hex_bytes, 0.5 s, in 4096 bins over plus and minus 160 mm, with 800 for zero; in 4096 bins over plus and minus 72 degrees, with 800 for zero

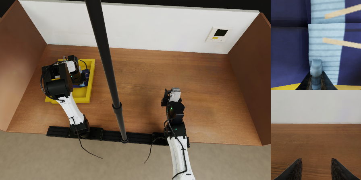R 208 724 422, -1 12 99, 100 3 0, 35. L -385 874 566, -14 98 15, 95 9 31, 11. Camera 912, 1 86 51, 100 -2 0

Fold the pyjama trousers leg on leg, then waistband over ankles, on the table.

800800800800800800A6E7FE7FF804804801805FFF
